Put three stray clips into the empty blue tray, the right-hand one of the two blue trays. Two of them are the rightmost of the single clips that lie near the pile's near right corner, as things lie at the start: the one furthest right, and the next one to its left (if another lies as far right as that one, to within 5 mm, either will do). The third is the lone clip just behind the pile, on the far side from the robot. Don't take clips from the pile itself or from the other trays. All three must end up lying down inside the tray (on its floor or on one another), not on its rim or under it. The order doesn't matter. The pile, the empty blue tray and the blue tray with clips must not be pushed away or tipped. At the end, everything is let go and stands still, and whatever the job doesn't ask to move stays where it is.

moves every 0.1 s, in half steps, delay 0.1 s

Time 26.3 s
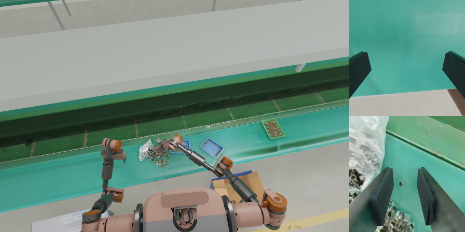C556 R458843408463582544577501563025e559791339 L391831369500600498600500508078e387809309

R498508502
R500512500
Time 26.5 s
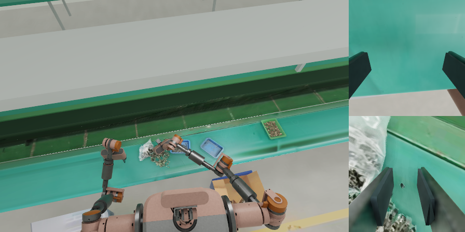C556 R457844408464582544577500563025e559790340 L391831369500600498600500508078e387809309

R500514500
R500512500
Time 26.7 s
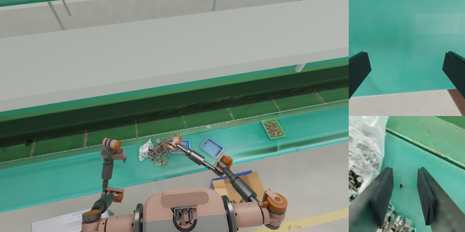C556 R457845408464582544577500564025e559790340 L391831369500600498600500508078e387809309

R500506500
hold
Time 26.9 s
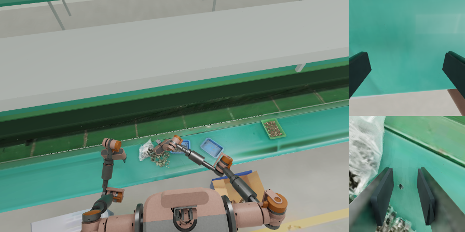C556 R457846408464582544577500564025e559790340 L391831369500600498600500508078e387809309

hold
hold
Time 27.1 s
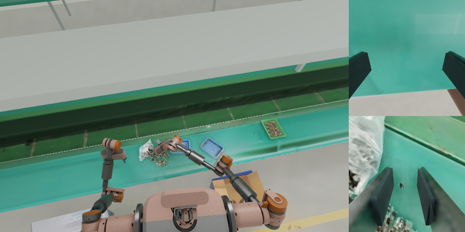C556 R457847408464582544577500564025e559790340 L391831369500600498600500508078e387809309

hold
R500502496
R499504494
R499508492
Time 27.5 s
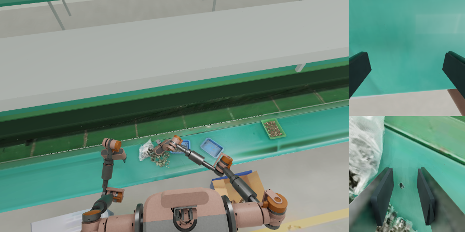C556 R457847408464582544577500563025e559790340 L391831369500600498600500508078e387809309

R499508494
R498506496
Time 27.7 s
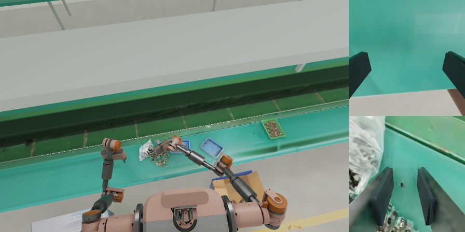C556 R457847407464582544577500563025e559790340 L391831369500600498600500508078e387809309

R500506498
R500508500
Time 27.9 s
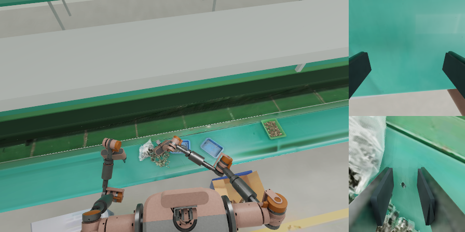C556 R457847407464582544577500563025e560790340 L391831369500600498600500508078e387809309

R498508500e501494506
R500508500
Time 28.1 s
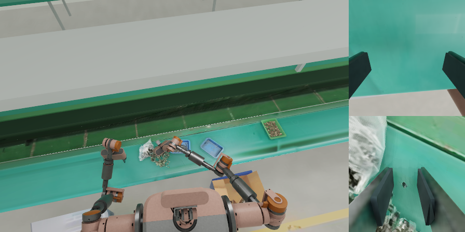C556 R457849407464582544577500564025e560790340 L391831369500600498600500508078e387809309

R502508500
R502506500
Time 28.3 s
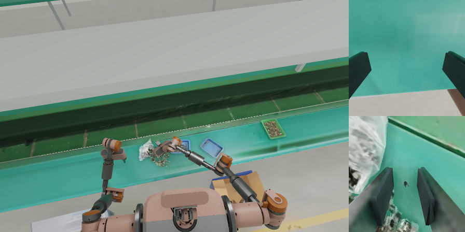C556 R456849407463582545577500564025e560790341 L391831369500600498600500508078e387809309

R500508500
R500508500
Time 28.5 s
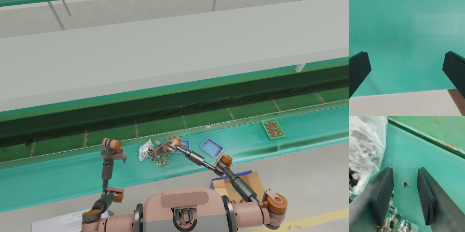C556 R456849407463581545577500564025e560790341 L391831369500600498600500508078e387809309

R502508500
R500500500
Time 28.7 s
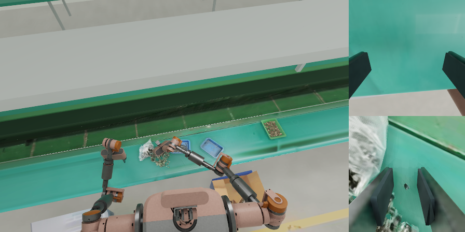C556 R456849407463581545577500564025e560789341 L391831369500600498600500508078e387809309

R500500500
R502502498
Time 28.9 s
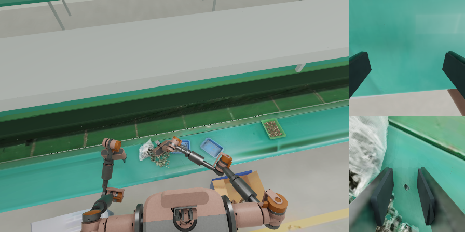C556 R456849407463581545577500564025e560789341 L391831369500600498600500508078e387809309

R502498498
R502498500
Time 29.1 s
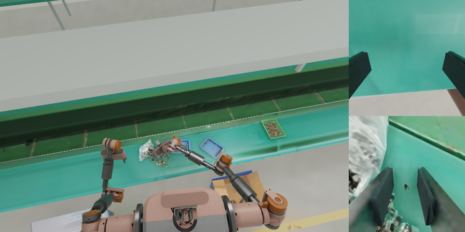C556 R456849407463581545577500564025e560789341 L391831369500600498600500508078e387809309

hold
hold
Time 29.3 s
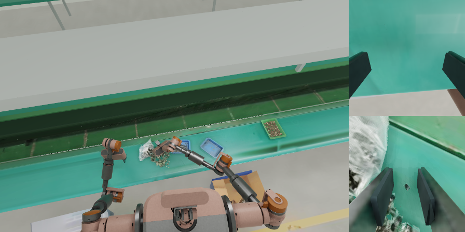C556 R456849407463581545577500564025e560789341 L391831369500600498600500508078e387809309

hold
R504498496
R508498495
R506498499e503516486
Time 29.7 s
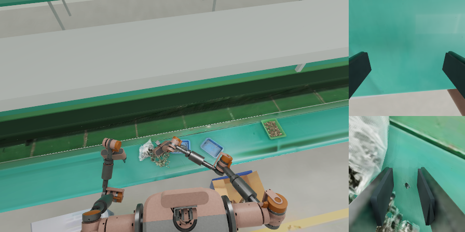C556 R456848406463581545577500564025e560790341 L391831369500600498600500508078e387809309

Re499514486
hold
